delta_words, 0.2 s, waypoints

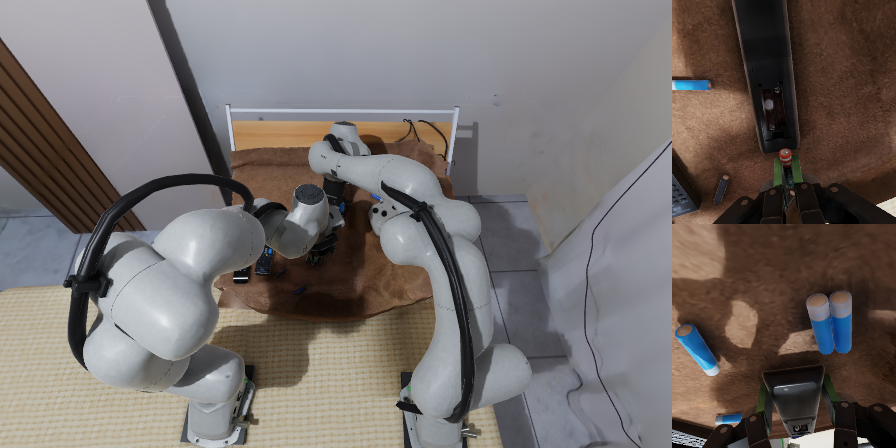R -4 1098 657, -14 86 -48, 96 0 -28, 50. L -46 1045 497, 0 100 1, 96 0 -28, 9. Camera 1112, 2 86 51, 100 -2 0

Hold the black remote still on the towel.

R tipaway 0 close 40 L right 5 down 6 away 15 tipaway 0 close 9
